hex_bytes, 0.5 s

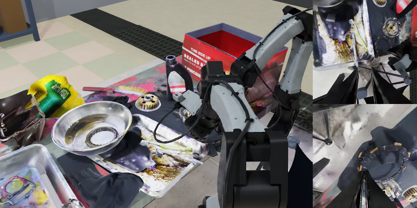R 232 701 838, -18 98 -2, -98 -18 0, 9. L 118 564 673, -14 88 45, 72 -22 66, 30. Camera 741, 0 57 82, 100 0 0

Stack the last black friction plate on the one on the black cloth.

7EB7D887B85E7D3841FFF800800800800800800B0A
